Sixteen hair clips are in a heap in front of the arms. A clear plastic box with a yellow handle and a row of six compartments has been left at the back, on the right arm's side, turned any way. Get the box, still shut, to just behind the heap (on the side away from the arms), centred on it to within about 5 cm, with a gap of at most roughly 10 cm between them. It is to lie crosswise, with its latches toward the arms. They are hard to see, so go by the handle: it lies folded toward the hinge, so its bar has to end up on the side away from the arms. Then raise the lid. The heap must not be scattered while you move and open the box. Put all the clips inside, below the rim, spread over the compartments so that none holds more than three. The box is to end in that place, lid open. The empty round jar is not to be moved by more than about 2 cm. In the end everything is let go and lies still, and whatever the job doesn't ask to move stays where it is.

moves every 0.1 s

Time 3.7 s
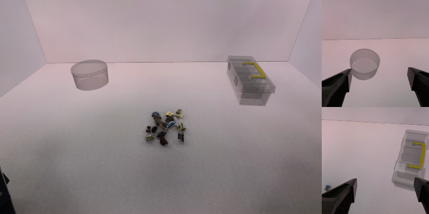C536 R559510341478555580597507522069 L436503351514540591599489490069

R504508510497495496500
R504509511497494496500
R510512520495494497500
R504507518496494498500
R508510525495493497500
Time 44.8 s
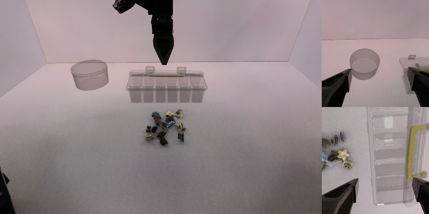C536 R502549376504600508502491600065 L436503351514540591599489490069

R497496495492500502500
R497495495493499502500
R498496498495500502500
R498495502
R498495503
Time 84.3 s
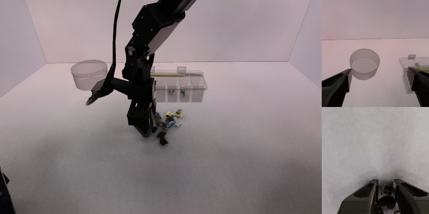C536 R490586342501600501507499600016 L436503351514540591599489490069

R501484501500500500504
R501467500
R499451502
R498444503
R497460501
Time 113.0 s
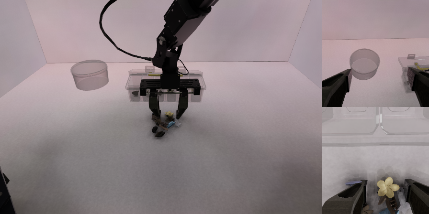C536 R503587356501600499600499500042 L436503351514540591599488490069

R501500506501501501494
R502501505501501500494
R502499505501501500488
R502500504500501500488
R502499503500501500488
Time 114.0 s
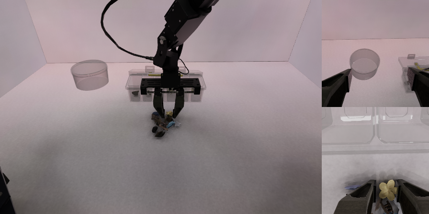C536 R503587358501600500600499499021 L436503351514540591599488490069

R500483501500500500494
R499466500500500500504
R497451502
R495443503502499502500
R496460503502499502500
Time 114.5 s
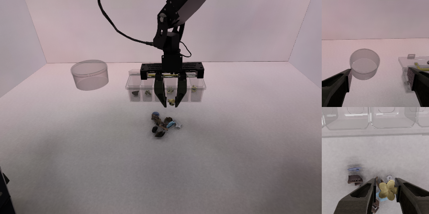C536 R505574357503600498600497498021 L436503351514540591599488490069

R495477502502499502500
R496488501
R496489502502500502500
R496489502502500502500
R495490502502499502500
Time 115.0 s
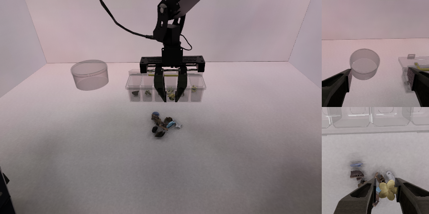C536 R504571358503600499600497498021 L436503351514540591599488490069

R496493501
R497495501
R497497500
R498499500
hold
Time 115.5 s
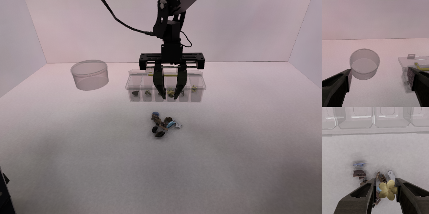C536 R504570358502600500600498498021 L436503351514540591599488490069

hold
hold
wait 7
R501499504500492500500
R501499508500484500500
R502499512500480500500
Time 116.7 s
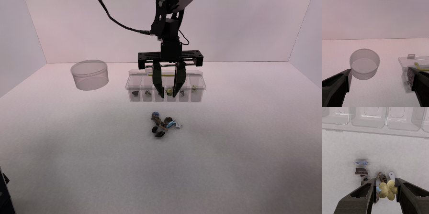C536 R503569359501600501599499513021 L436503351514540591599488490069

R505501513499479499500
R507504514499480499500
R507506513499480499500
R507507512498480498500
R507507512498480498500
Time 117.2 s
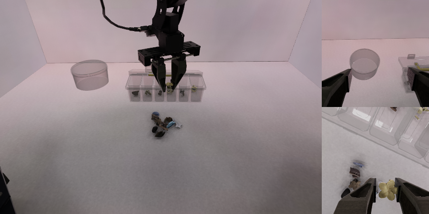C536 R504567365500600502588499548021 L436503351514540591599488490069

R507507513498480499500
R507507513498480499500
R507507513498481498500
R506506513499480498500
R506507512499480499500
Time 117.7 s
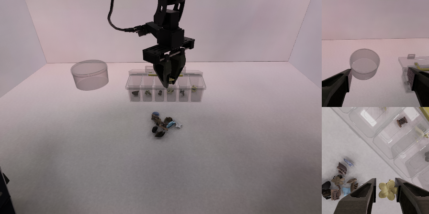C536 R505566370500600502566498576021 L436503351514540591599488490069

R507507512498480499500
R507507512498480499500
R507507513498480499500
R507507512498480498500
R506507512498480498500
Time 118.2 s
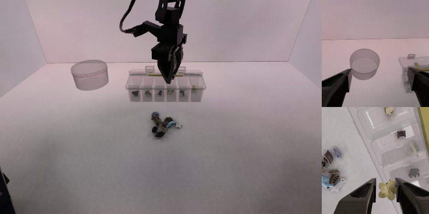C536 R506566376501600502535498594021 L436503351514540591599488490069

R506507512498480499500
R506507511498480499500
R507508509498481499500
R506508508498481499500
R505517507499489499500
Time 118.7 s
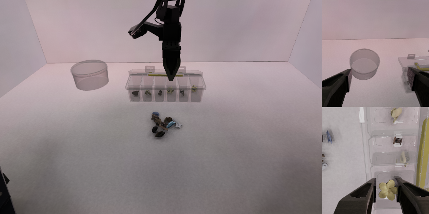C536 R507566380500600502502498600021 L436503351514540591599488490069

R505527506499497499500
R505534503
R506536502
R505527501498501499514
R506517500498501499505
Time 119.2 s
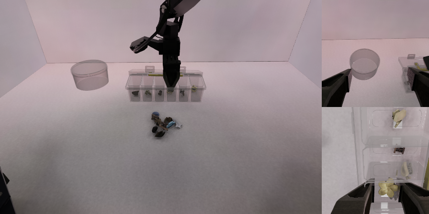C536 R507576382501600502500498600027 L436503351514540591599488490069

R506510500
R506508500
R506507500
R505507500
R504506500
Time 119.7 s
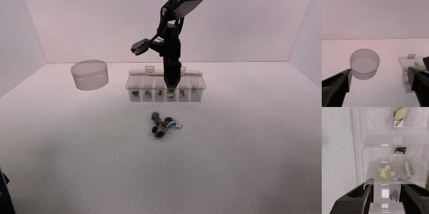C536 R508577382501600501500499600026 L436503351514540591599488490069

R503485498
R500465496
R498463493501507501500
R493470489502513502500
R491484479501518501500
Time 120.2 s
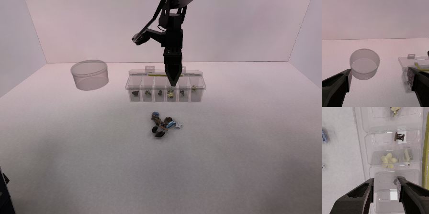C536 R509570379502600500512500599026 L436503351514540591599488490069

R489491472500520501500
R488492470501521501500
R487492470501521501500
R489493469501521501505
R489493470501521501505
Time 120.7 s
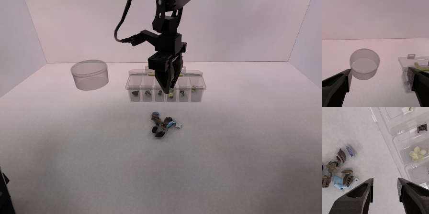C536 R505570367502600499545500589029 L436503351514540591599488490069

R490493470501521501505
R490494469501521500500
R491494470501521500500
R491495470501521500500
R494495480501512501500
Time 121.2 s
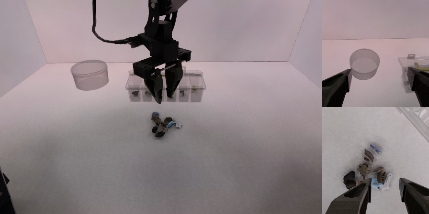C536 R501569355502600499572499569032 L436503351514540591599488490069

R495495482501511501500
R495495482501513501500
R494494481501513501500
R495495485501507501500
R496496487501506501500
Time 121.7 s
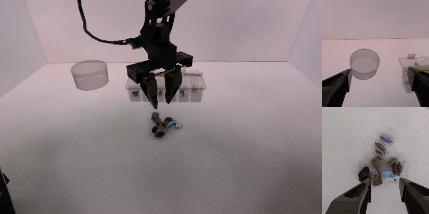C536 R499569349502600499582499557032 L436503351514540591599488490069

R497496489501507500500
R496495488501507500500
R496496487501506500500
R496496488501506501500
R498496489501506500500
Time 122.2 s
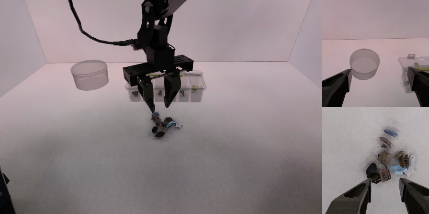C536 R497570346502600499588499547032 L436503351514540591599488490069

R498496491501504500500
R498495493
R499496495
R499496497
R500496497
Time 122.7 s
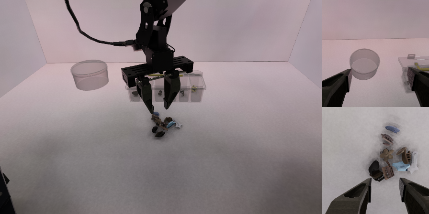C536 R497569344502600500590499545032 L436503351514540591599488490069

R499496497
R500497498
R499498497
hold
hold
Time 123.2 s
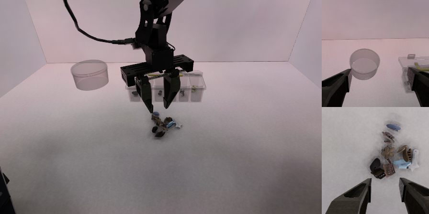C536 R497568344501600500589499545032 L436503351514540591599488490069

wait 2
R496509512500497500508
R493518523500493500508
R492524528499493500505
R495530526499495500500
R497534521499496500500
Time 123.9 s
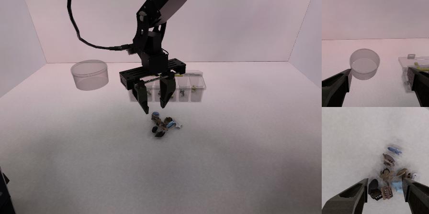C536 R494575351501600501585499552040 L436503351514540591599488490069

R498534513
R500531508
R501526504
R501522504
R501515504
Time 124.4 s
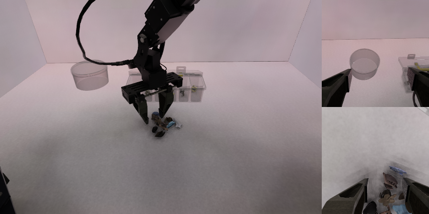C536 R494584353501600500584499554040 L436503351514540591599488490069

R501510503
R501507503500500499494
R502506504500500499494
R502507503499501499488
R501507502499501500488
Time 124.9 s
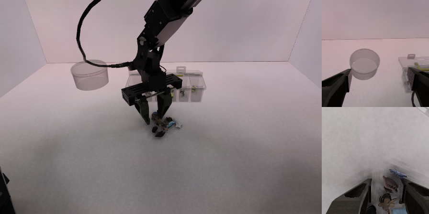C536 R493586353501600500584499554028 L436503351514540591599488490069

R502504502499501500488
R501502502500500500488
R501502501500500500488
R501502501500500500494
R501501500500500500494
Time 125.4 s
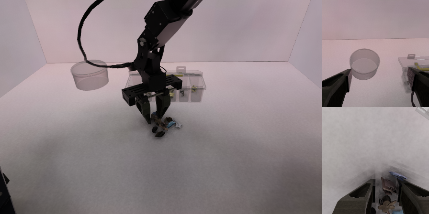C536 R493586354501600500585499553023 L436503351514540591599488490069

R501485500500500500494
R501469501500500500504
R501453500
R497442502
R496458501
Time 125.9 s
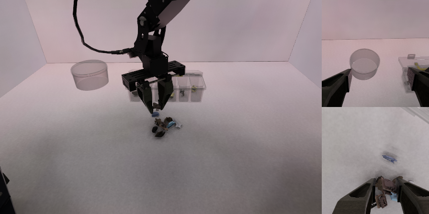C536 R495575353503600499585498553023 L436503351514540591599488490069

R496474501
R496485501
R495488500
R495488501
R495488501
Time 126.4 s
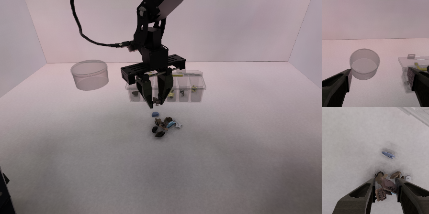C536 R495572354502600499585499553023 L436503351514540591599488490069

R495491500
R497494500
R498497499
R498499499
R498499499
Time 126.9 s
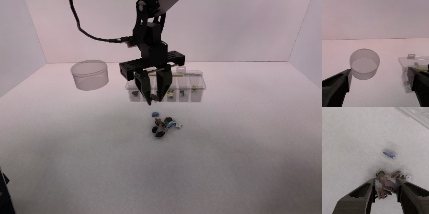C536 R494570354501600500585499553023 L436503351514540591599488490069

hold
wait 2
R501500508500492500500
R502500515500483500500
R505500522500480499500
R508504525499481498500
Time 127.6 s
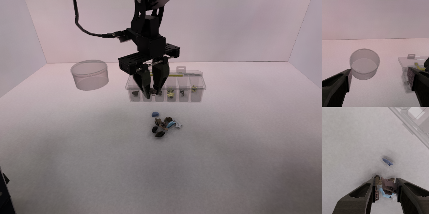C536 R493567358500600502571499571023 L436503351514540591599488490069

R510507525499480498500
R509508524498480498500
R509508524498480498500
R509508524498480498500
R508507523499480499500
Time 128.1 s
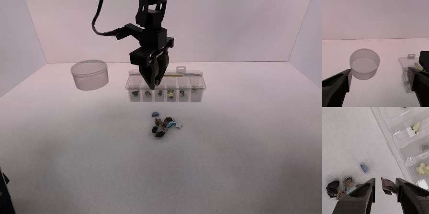C536 R495566369500600502541498591023 L436503351514540591599488490069

R508508523499480499500
R508508523498480498500
R508508523498480498500
R508509520498481498500
R508510517498481498500
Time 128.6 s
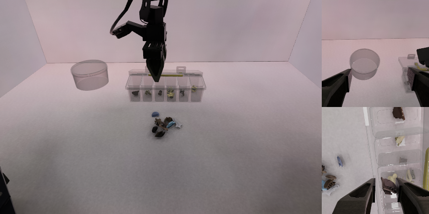C536 R497565379500600502508498600023 L436503351514540591599488490069

R507519512498489499500
R507527510498496499500
R506535505
R506538503
R505528501499502499514
